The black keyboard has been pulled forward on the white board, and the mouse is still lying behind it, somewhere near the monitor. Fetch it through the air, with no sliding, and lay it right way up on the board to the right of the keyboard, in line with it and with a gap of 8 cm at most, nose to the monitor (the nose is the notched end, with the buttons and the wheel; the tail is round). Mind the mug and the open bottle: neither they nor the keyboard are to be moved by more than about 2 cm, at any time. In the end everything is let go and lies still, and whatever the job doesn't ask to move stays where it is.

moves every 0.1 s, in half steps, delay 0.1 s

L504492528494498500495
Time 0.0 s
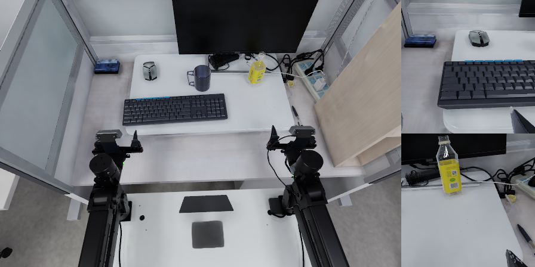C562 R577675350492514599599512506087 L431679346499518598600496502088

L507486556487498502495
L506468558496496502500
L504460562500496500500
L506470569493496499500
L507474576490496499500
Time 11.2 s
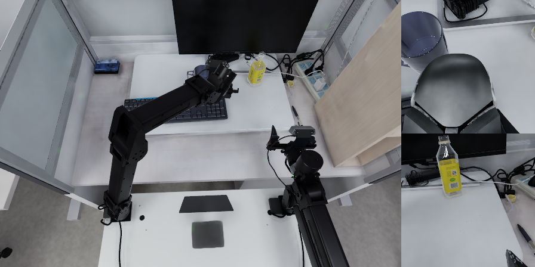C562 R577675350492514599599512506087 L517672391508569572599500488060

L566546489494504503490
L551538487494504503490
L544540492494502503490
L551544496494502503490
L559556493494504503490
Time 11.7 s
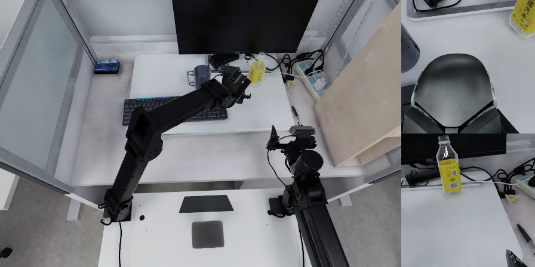C562 R577675350492514599599512506087 L529679389510571569599500485060

L545548488494504506490
L539548493496504504490
L541556498496504502490
L547570497494504503490
L539556493494504503490
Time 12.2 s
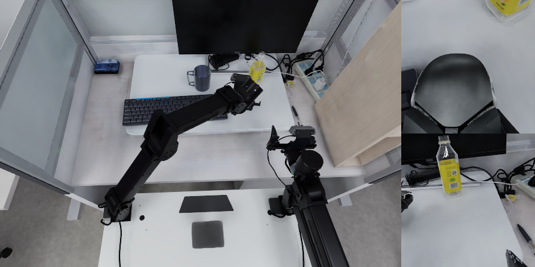C562 R577675350492514599599512506087 L541692388511574566598501482060

L524546492
L511544497
L506540500
L501536499
L503522500499500501517
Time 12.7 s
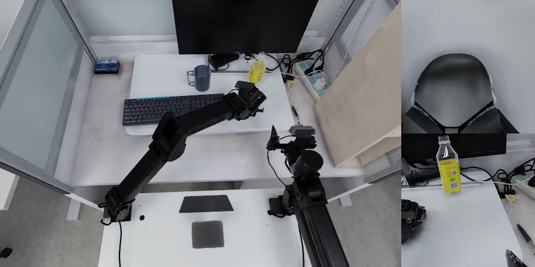C562 R577675350492514599599512506087 L544699387512575565598502481060

L503514500499500501517
R500502503486502498495 L501512499499500501512
R499502504470502496495 L500516497
R499498507463504495500 L498490493
R499502507460506495500 L496462490
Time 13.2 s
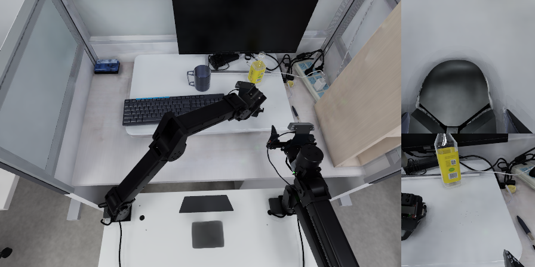C562 R577676351493530595599510505083 L545698387512575565598501481076

R499506507465506497500 L486442486500502503511
R500506506470506496500 L474430484503504500511
R500506506474504498500 L470428485504504501506
R497504509474504498500 L456446486504504501500
R495502509473504499500 L436468483503504503500
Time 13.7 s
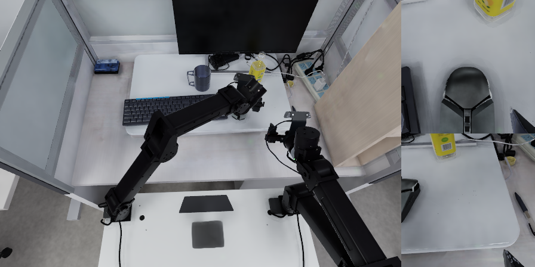C562 R576677353496553585600508500083 L539682384514573567598500479087

R495502509473506499500 L429472488504504501500
R499502504484504499500 L460480495504504498500
R497502506484504499500 L462486494504506498500
R493502510479506499500 L446494487501506501500
R489500514474506498500 L430486489503506500500
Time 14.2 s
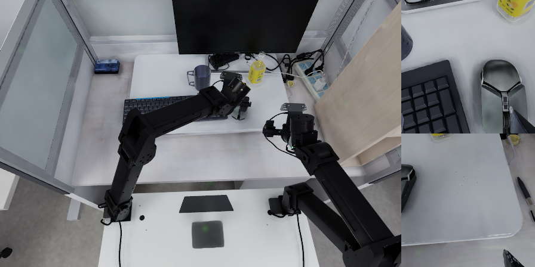C562 R574677356498567574600507497083 L525678381515572568597502478087

R494502506483504498500 L456486497
R493502507484504499500 L460492492501506499500
R489504514479506499500 L447500486500506500500
R484502520474506498500 L428494486503506500500
R490502510483506498500 L456494494
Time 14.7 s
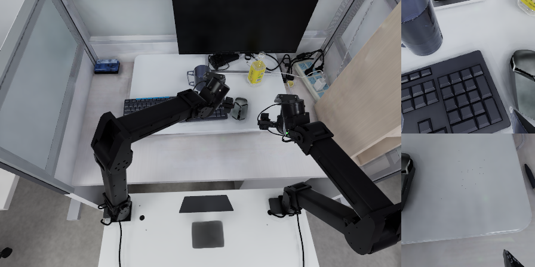C562 R570678359500579561600505493083 L510675379517569570597501476087

R489504512482506499500 L460498492503506500500
R481504520479506499500 L446502487500508500500
R474504528475506501500 L429496488503506500500
R483504515483504500500 L457496493
R478506518482504502500 L460500492501506499500
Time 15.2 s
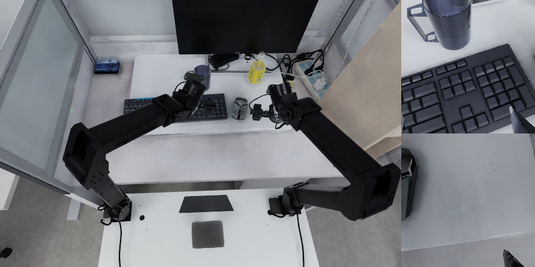C562 R566679364502587549599503489083 L497673377518567572597501475087

R465504528477504501500 L446504487500508500500
R456506538473504502500 L429500488503506500500
R474506519480504500500 L459500491503506500500
R471508519480504500500 L462502491503506500500
R458506532477504501500 L446504487501508499500
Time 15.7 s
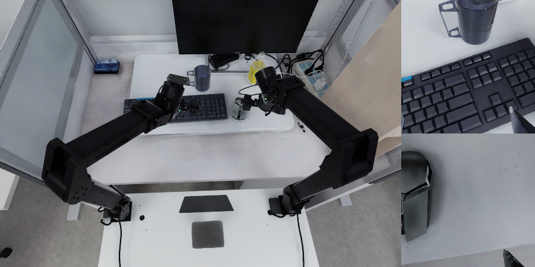C562 R558680373503594534599502486083 L484672374521565573596500472087

R450508538475504501500 L435502487503506500500
R468506519480504500500 L460500492503506500500
R479504510483504500500 L472504492500508500500
R483502509484504499500 L472504492500508500500
R483502509484504499500 L469504492500506500500
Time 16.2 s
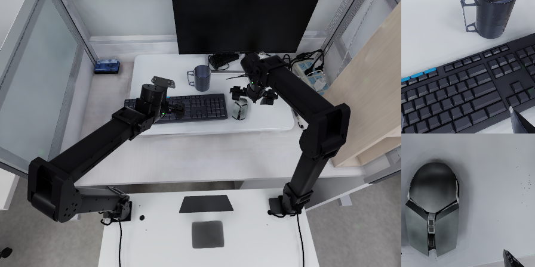C562 R549682381502598521599501484083 L472671372522563574596500471087

R486502503486504500500 L477506492500506500500
R489500500489502500500 L483508495
R492500500490502499500 L487506496
R493500499490502499500 L490506496
R494502497492502500500 L490508496
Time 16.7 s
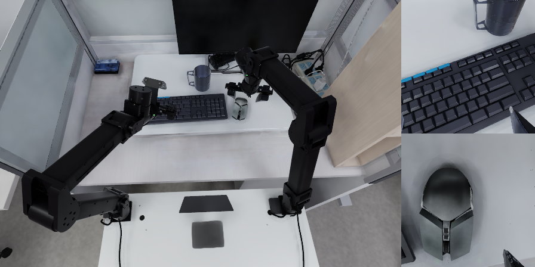C562 R546683384502599513598500482083 L465670371523562575595500470087

R494500497492500500500 L489508495500506500500
R493500499493500499500 L489508495
R497500497493500499500 L497506497
R501500493 L504506498
R503498491 L504506498
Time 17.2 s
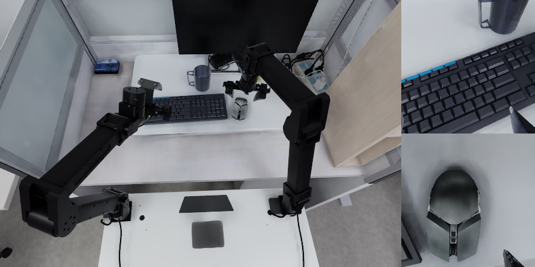C562 R544683385501600510598500482083 L463670370524562575595500469087

R501498493 L504506498
R503496494 L504506498
R503498494 L506506500
R503498494 L503506500
L503504500
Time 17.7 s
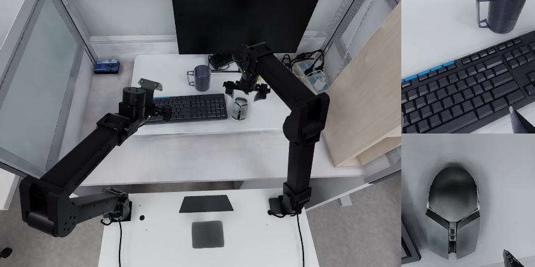C562 R544683384502600509598500482083 L463671370525562574595500468087

hold
hold
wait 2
R497530503493504502500
R493560504483506503500
R493558507485506505500
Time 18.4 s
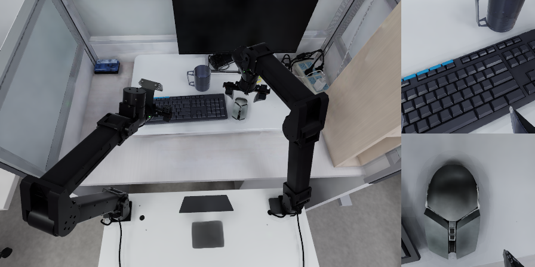C562 R544688384502600503598499480083 L463671370525562574595500468087

R496556507492504503500
R497556509
R497564506497500500500
R497538506499500501465
R499512504501500501465
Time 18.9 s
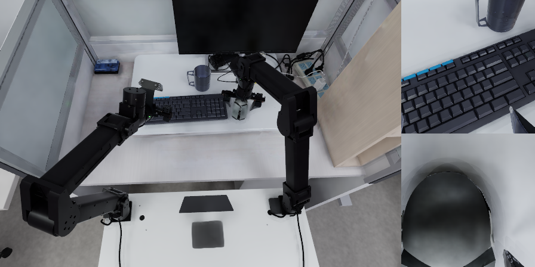C562 R544700385501600498598499478070 L463671370525562574595500468087

R499502504501500501479
R500500503500500500488
R499500501500500500488
R499500501500500500488
R500488503500498500490
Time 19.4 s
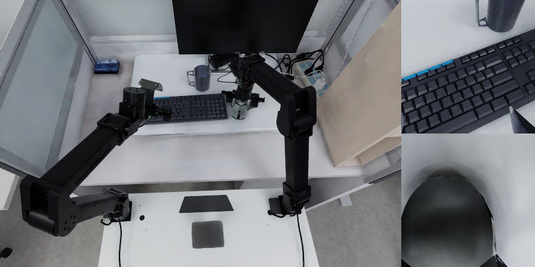C562 R543700385500600498598499478061 L463671370525562574595500468087

R500476503500494500490
R500462503500486500490
R502456504500478500490
R503462506499472499490
R503472506497470500490
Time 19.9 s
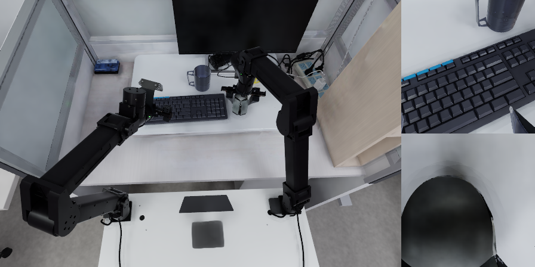C562 R543692387500600500599500489061 L463671370525562574595500468087

R504488501496480499490
R501496499499490499490
hold
hold
hold
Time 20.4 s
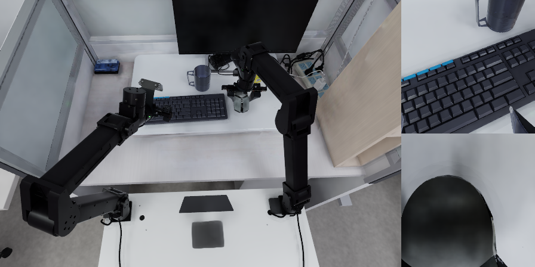C562 R543691387500600499600500497061 L463671370525562574595500468087

hold
R501498499500470500490
R501500499500442500490
R501498499500412500490
R501496501500396500490
R501496501500388500490
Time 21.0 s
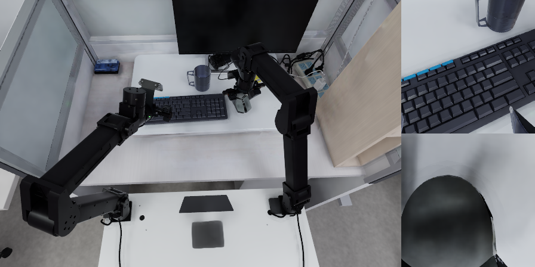C562 R543691387500600498590501543061 L463671370525562574595500468087

R501496501500386500490
R500498500500384500490
R500498500500384500490
R500498500500384500490
R500498500500384500490
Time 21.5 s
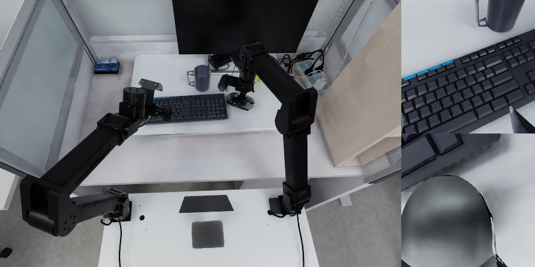C562 R544691387501600498532501595061 L463671370525562574595500468087

R500498500499384501490
R500498500499384501490
R500498500499384501490
R500500497499386501490
R500500497499386501490
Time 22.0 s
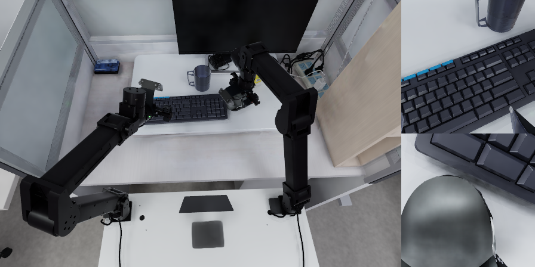C562 R544690387501600499438502579061 L463671370525562574595500468087

R501500499499384501490
R500500500499392501490
R499500499499402501490
R500522511499422501490
R501544523499440501490
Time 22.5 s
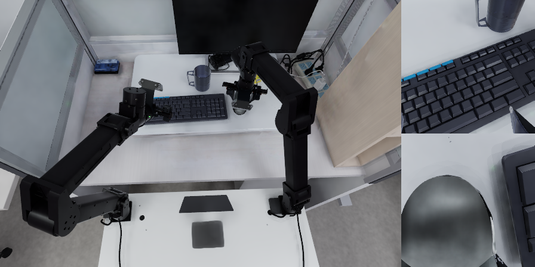C562 R544691388501600499401501511061 L463671370525562574595500468087

R499552518499460501490
R499544507499476501490
R497530500500488503490
R497520500
R497508500499498501516
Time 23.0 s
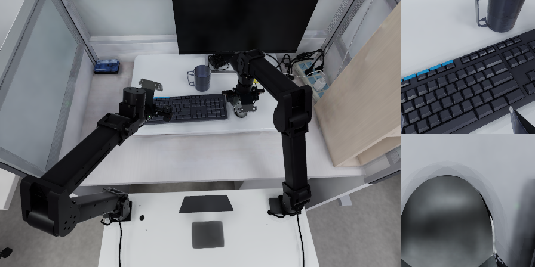C562 R544700390501600499400501492061 L463671370525562574595500468087

R499506499499500501516
R500504497499500501511
R500504497
R500482494
R498462493
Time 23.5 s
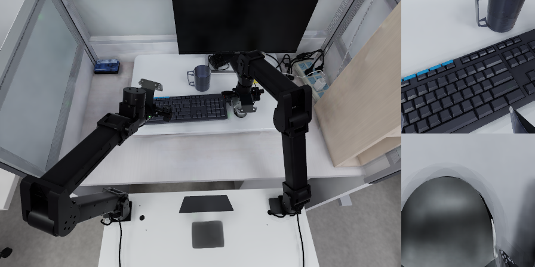C562 R544701390501600499400501492075 L463671370525562574595500468087

R500432486503500500512
R501412479506500500512
R502402472513500501507
R505404466516502501500
R505444477511502500500
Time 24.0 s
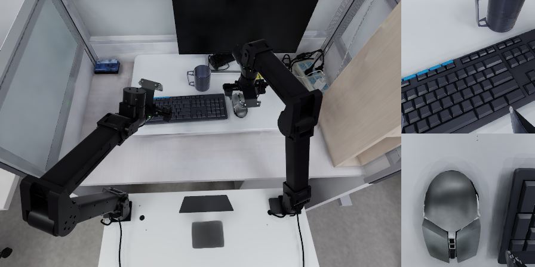C562 R544681386499600508400499491087 L463671370525562574595500468087

R503482489
R503506497
R503504500
R503504500
R503504500
hold
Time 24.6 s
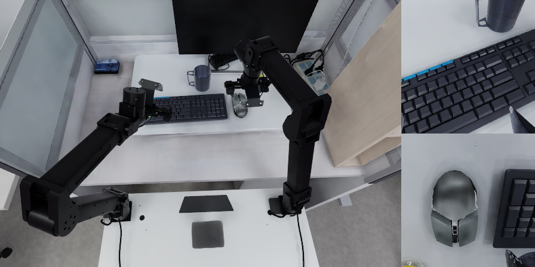C562 R544678385499600509400500491087 L463671370525562574595500468087

hold
hold
hold
hold
hold
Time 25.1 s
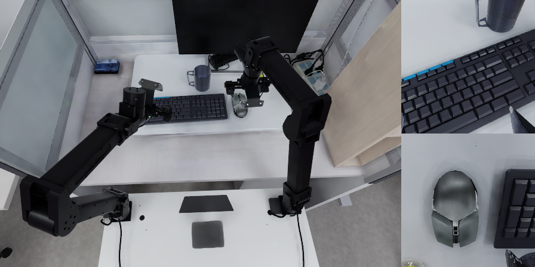C562 R544678385499600510400500492087 L463671370525562574595500468087

hold
hold
hold
hold
hold
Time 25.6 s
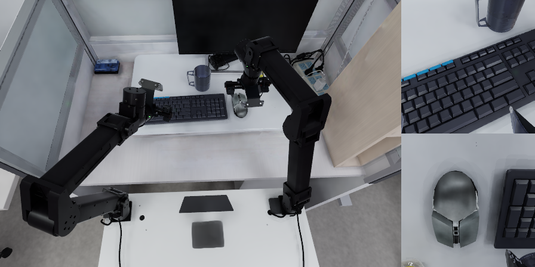C562 R545678385499600509400500492087 L463671370525562574595500468087

hold
hold
hold
hold
hold
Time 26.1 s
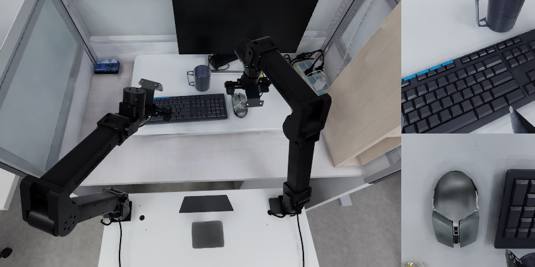C562 R545678385499600509400500492087 L463671370525562574595500468087

done
